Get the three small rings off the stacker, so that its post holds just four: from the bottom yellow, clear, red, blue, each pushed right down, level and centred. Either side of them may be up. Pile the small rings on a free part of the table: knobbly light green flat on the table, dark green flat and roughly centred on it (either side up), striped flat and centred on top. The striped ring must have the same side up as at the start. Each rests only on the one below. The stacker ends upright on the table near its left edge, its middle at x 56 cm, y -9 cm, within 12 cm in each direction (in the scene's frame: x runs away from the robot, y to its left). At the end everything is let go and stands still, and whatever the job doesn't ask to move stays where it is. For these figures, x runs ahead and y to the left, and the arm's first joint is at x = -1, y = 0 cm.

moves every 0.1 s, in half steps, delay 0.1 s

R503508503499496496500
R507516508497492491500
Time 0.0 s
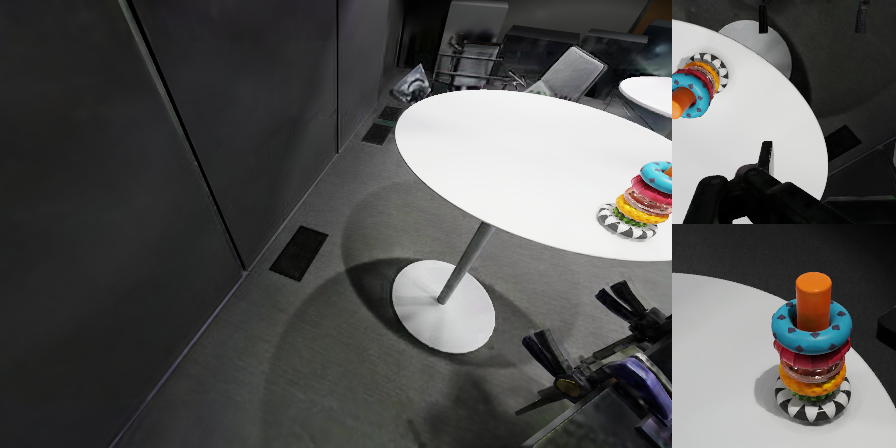C547 R620517312498598520411507455088e672456190

R515532518492484482500
R520546529489476472500
R523558539487470467500
R522564547485466463500
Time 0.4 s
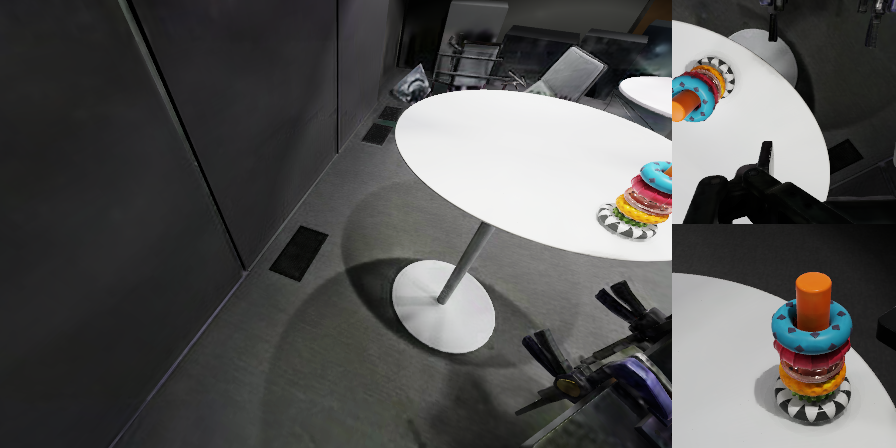C547 R622521313504599517415512449088e671453194

R522566552485464461500
R521564556482464460500
R519562557482462460500
R518560559482462460500
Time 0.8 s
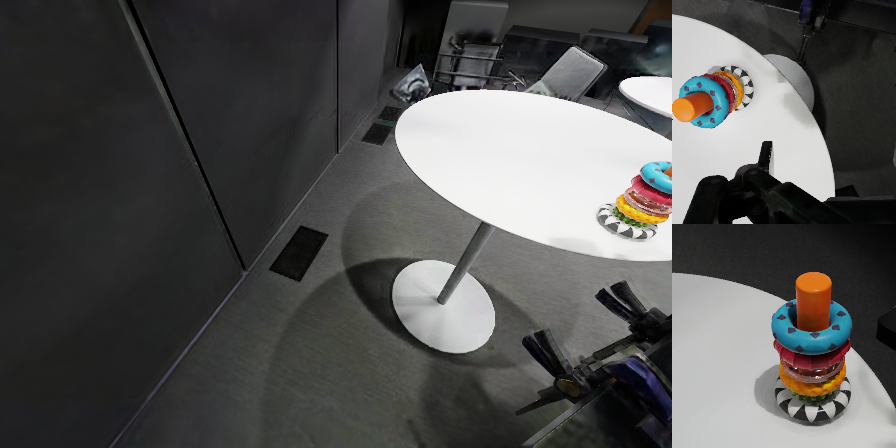C547 R627532317520597511427522435088e666444204

R520560561482462460500
R520560561483464461500
R521560563483464461500
R524562564483464461500
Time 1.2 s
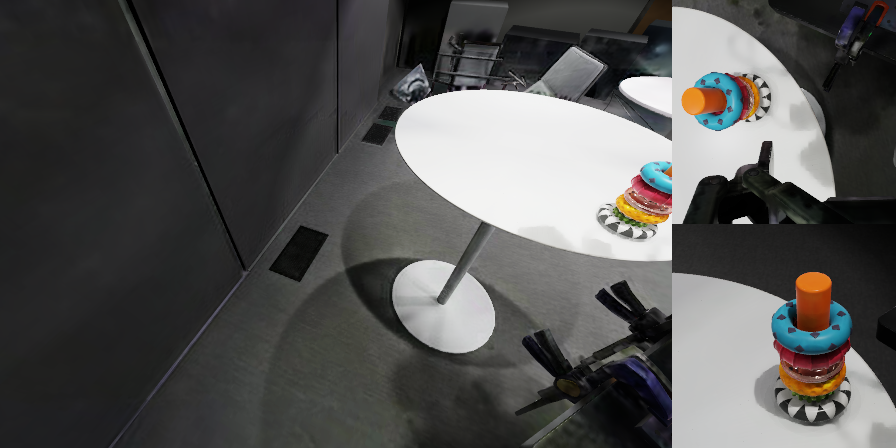C547 R631541323538592508445529421088e658437219

R524562564483464461500
R521564563483464461500
R521566563483464461500
R519566563482464464500
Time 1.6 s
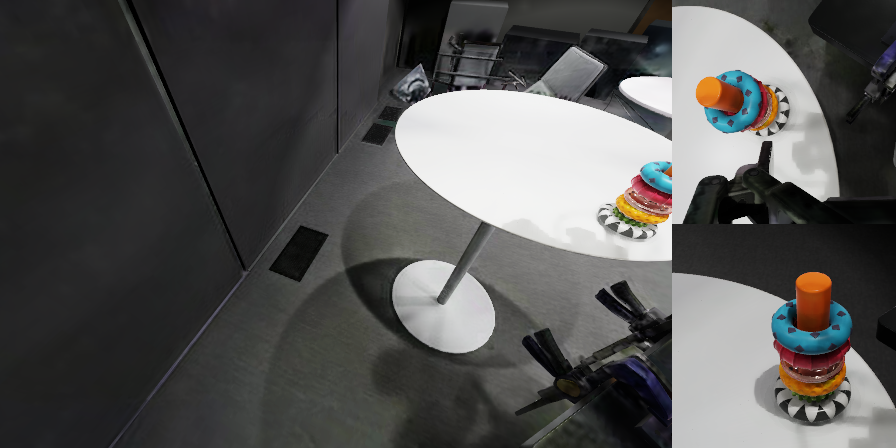C547 R635549328552585508463531412088e651433232

R519568563482464464500
R519568563482464464500
R519570563482466464500
R518570561482466464500
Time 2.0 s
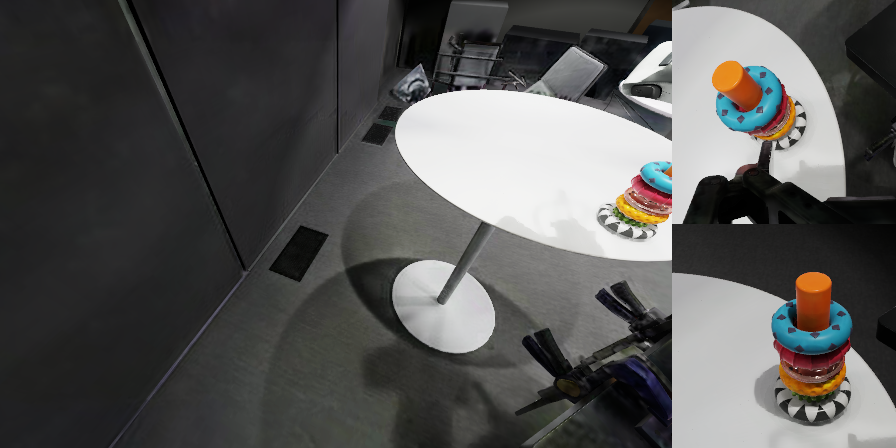C547 R639560335567573513489528405088e643433250

R518570561483468461500
R522568558485468461500
R522566558484468459500
R519562557487472462500
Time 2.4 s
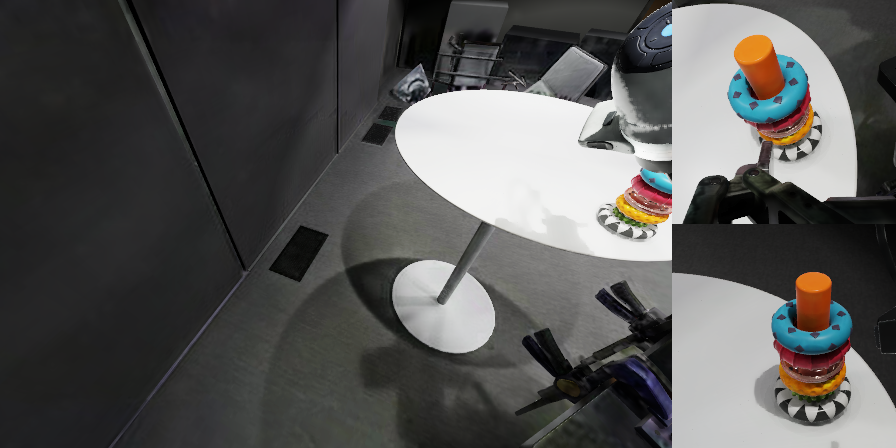C547 R643570341577561520511518402088e636437266

R511546545492480471500
R508540542494482475500
R507532540496484476500
R506526538499484477500
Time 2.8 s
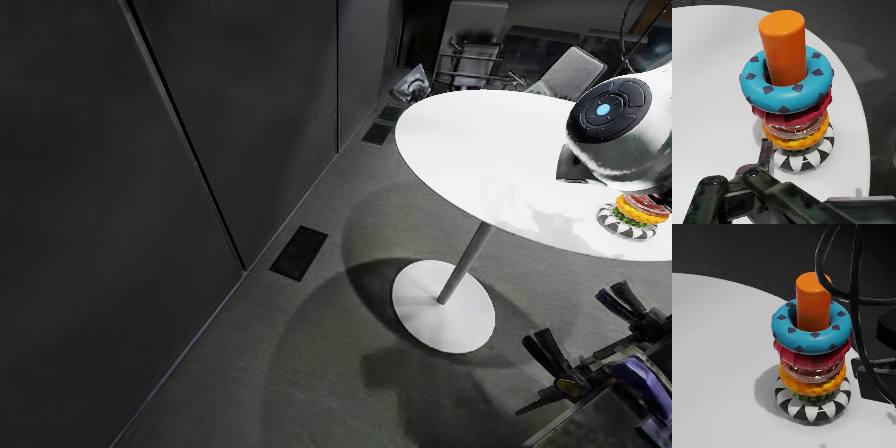C547 R646579346582552525524509403088e631443279

R505522534499486479500
R501516529501488485500
R503512527502490487500
R503508527503492489500
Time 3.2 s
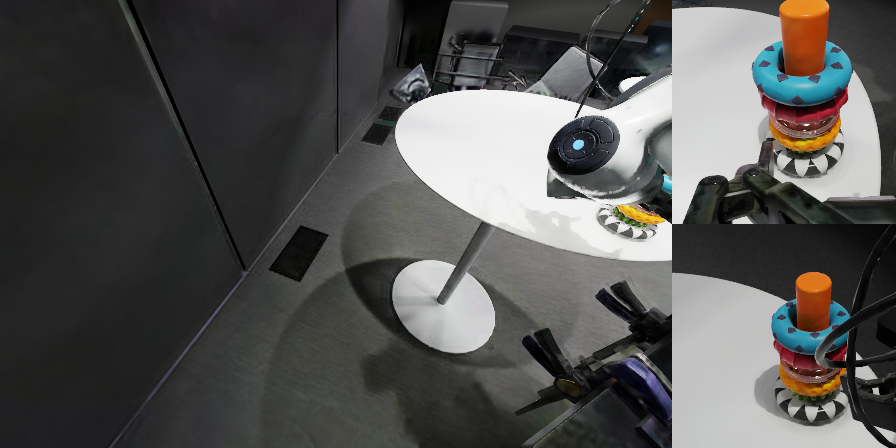C547 R647583349584546530532503405088e629447285

R504508526502492487500
R504510526502492487500
R504510524502490487500
R501506523503492489500
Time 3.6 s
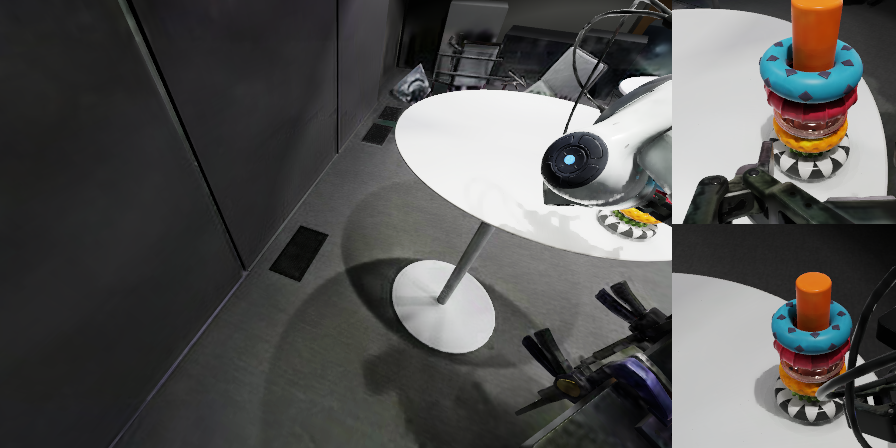C547 R648585350585543532535500406088e627449288

R500502519504494492500
R499496517504498494500
R499494517505498496500
R499492515505498496500
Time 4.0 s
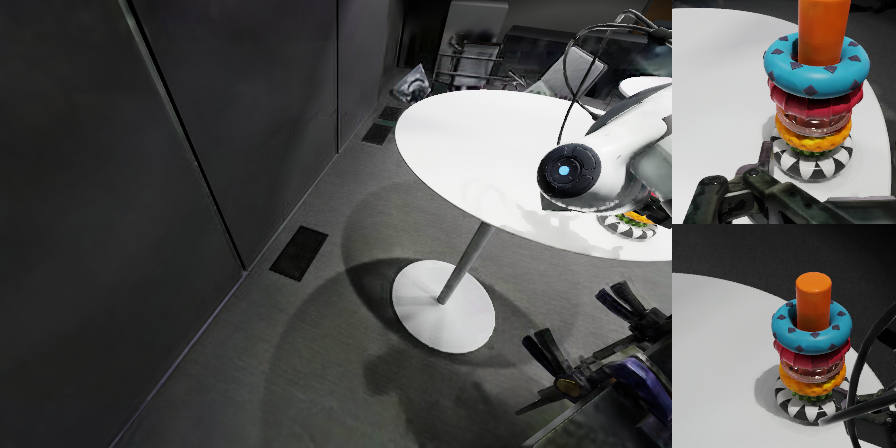C547 R648586351585541533537499407088e626451290

R499492515505498496500
R499494511
R498498507
hold
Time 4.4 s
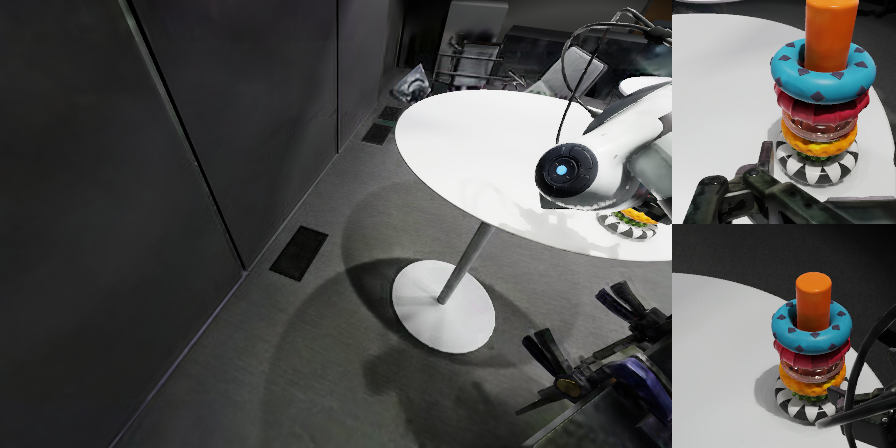C547 R648585352585540534538499407088e626451290

hold
hold
hold
hold
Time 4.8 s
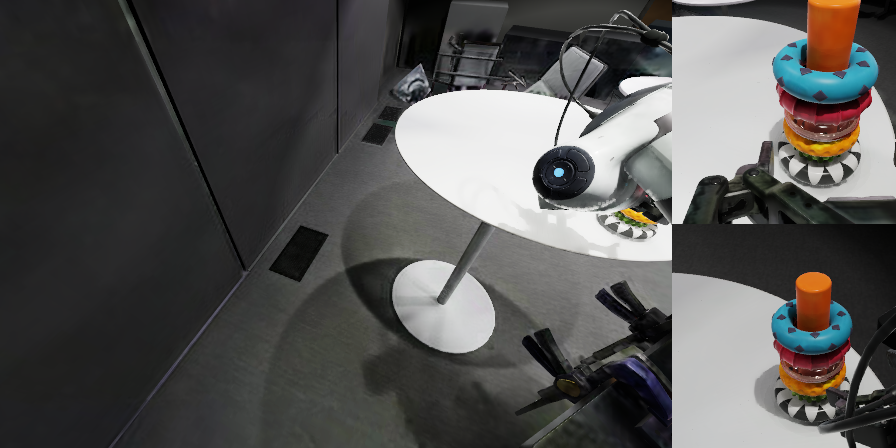C547 R648585353585539535538500407088e625451290

hold
R511514503
R525528504
R540550508
R545564508
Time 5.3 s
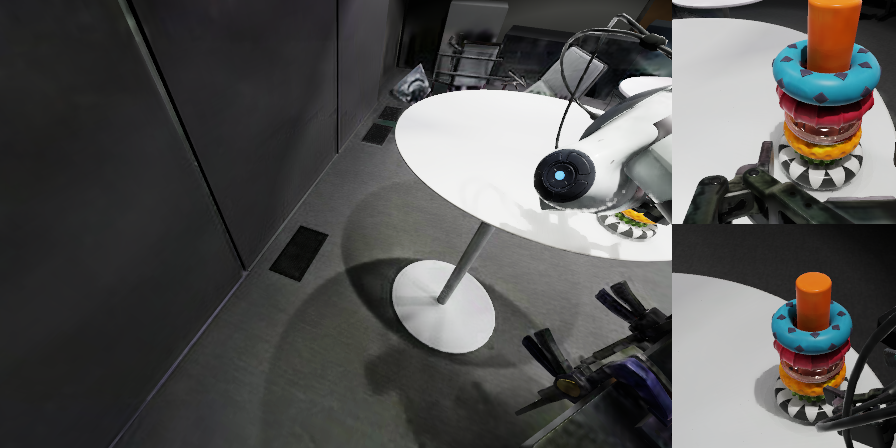C547 R649586353585538535538500408088e625452291

R538564506
R534562508497502505500
R528554508496502508500
R526548508496502508500
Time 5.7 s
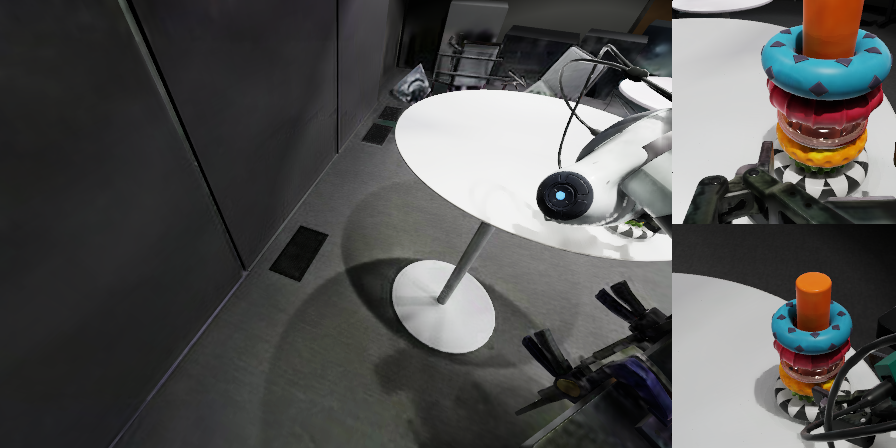C547 R656592354586536536539500408088e624457296

R522542508496502508500
R516536505496502508500
R514530504497502509500
R514524504497502509500
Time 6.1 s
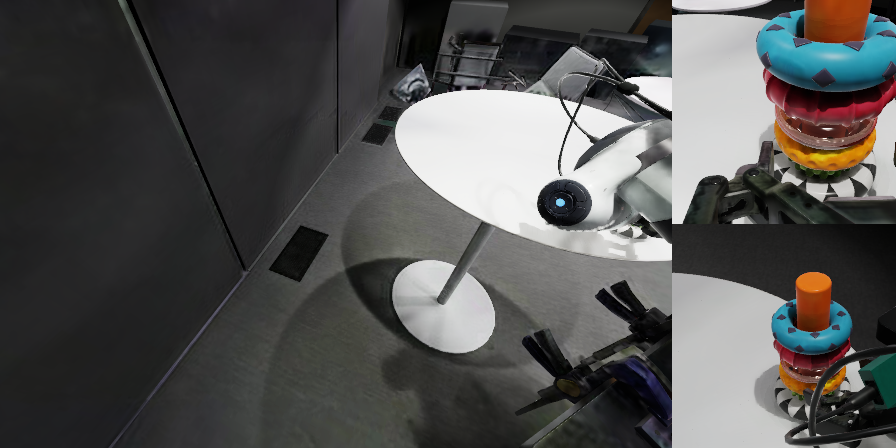C547 R660597356586535536538500408088e624460299

R516522503497502509500
R518520502496502508500
R516520503496502508500
R511520501496502508500
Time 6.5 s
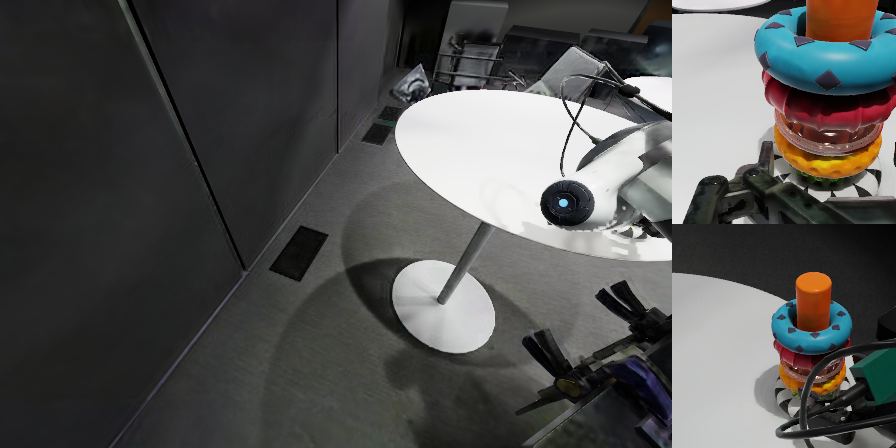C547 R662598356586535536538500408088e625461300

R506520498497502509500
R501518497497502509500
R501516496497502509500
R501516496497502509500
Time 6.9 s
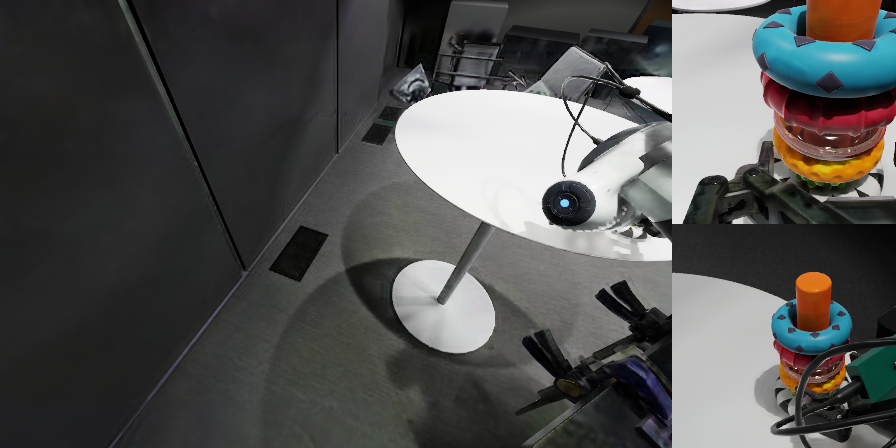C547 R663598357586535536538500408088e625461301

R501516496497502509500
R501512497498502507500
R501506497
hold
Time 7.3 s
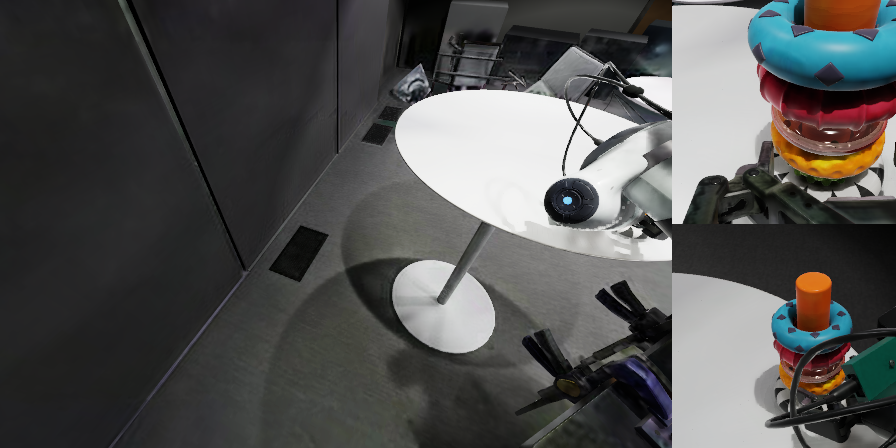C547 R664600357586538535537500407088e626461301

R496500499
R496498499
R496498499
R497496499
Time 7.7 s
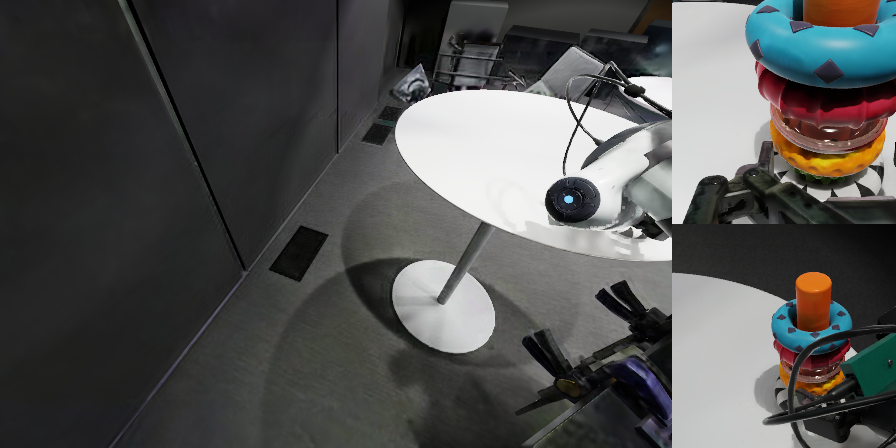C547 R663601357585539534537500407088e627461301

hold
R502496499
R502496499
R502496499
R500496500
R500496500
R500496500
R500496500
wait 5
R509498501
R515498506
R522498509
R525498513
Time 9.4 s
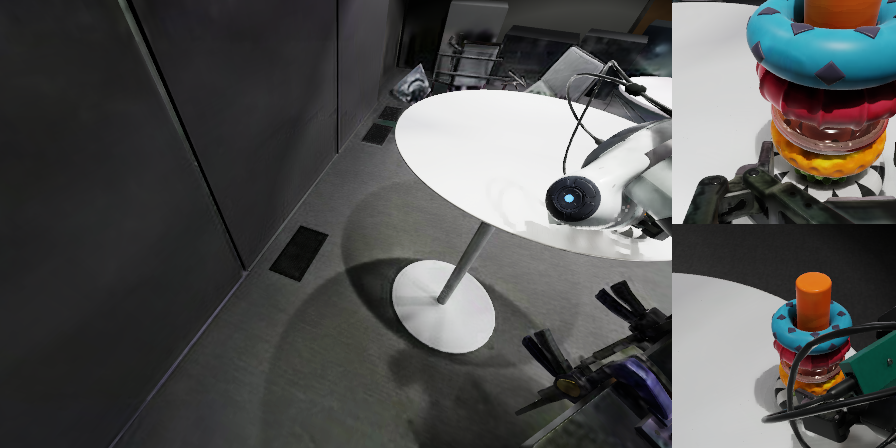C547 R663600357585539534537501407088e627461301

R527500516
R527500516
R520502515498498501460
R510504511498498501460
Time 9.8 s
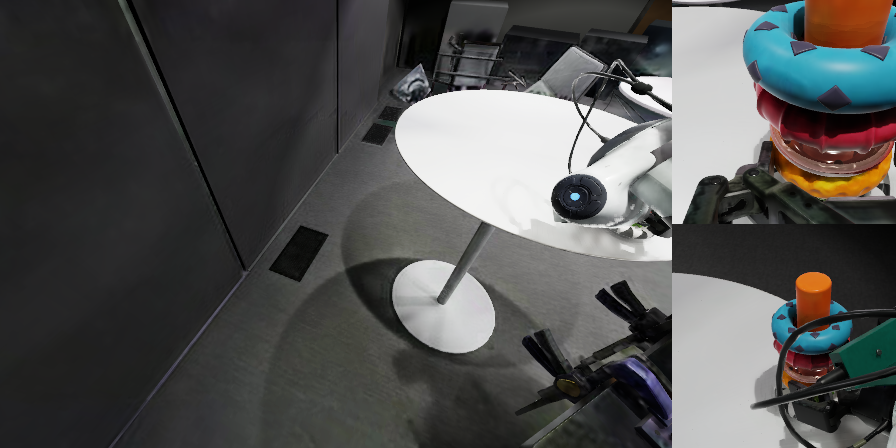C547 R667600358586538534537501407087e628461302

R505504509498498501460
R503506508498498501460
R496494512498498501460
R488484515498496501490
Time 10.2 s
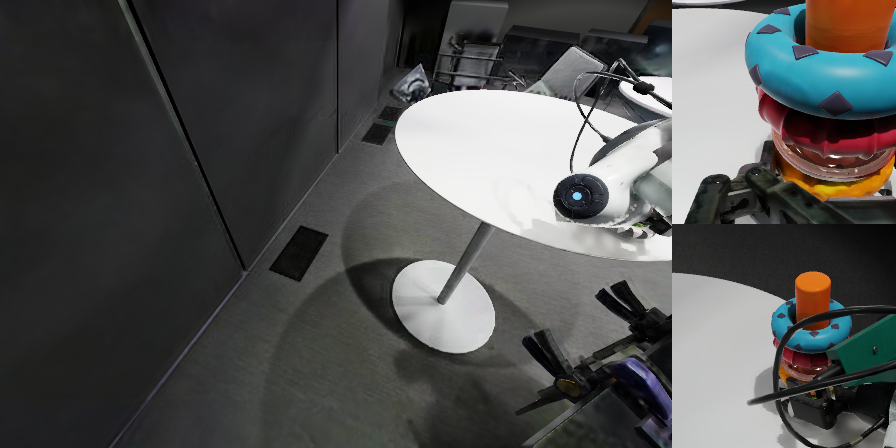C547 R668600358586538534537501407086e629461302

R461480530496490501490
R436478542496486501490
R437482538496486501490
R427488541496484499490
